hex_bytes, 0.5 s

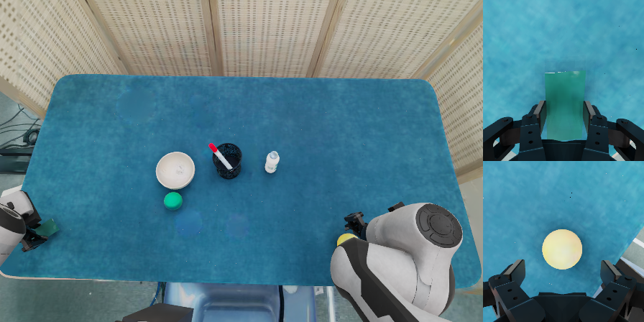R 302 770 61, 1 100 0, 47 -1 -88, 85. L -596 831 97, -4 100 -1, 62 1 -78, 41. Camera 876, -1 93 36, 100 1 0

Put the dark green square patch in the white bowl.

8047FC7FC8008008000008038027417F47F8807FD6
